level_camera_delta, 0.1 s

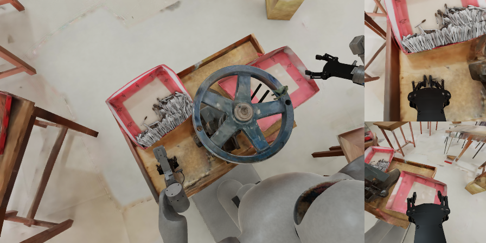R 503 786 375, -64 59 50, 61 0 79, 71. L -68 998 24, -23 83 51, 90 -1 43, 11. Camera 1014, 0 98 20, 100 0 0

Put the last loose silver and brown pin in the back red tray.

L499503497498501501489
